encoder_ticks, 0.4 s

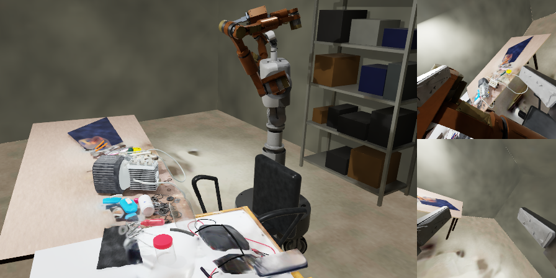R joints 130 18 5 -118 108 126 31, 190 -529 689, 100 3 3, 2 -89 46, 84. L joints -74 49 -56 -117 -114 148 -59, 304 450 692, 96 1 -28, -17 -78 -60, 84. Base. Head 0 25. Camera 376 2361 798, 4 -94 -34, -100 -4 0
3528,2252,2108,710,3282,3478,2406,84,1205,2601,1408,722,751,3738,1375,84,0,0,2048,2048,2329

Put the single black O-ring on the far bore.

3528,2252,2108,710,3282,3478,2406,84,1205,2601,1408,722,751,3738,1375,84,17,-7,2039,2048,2329
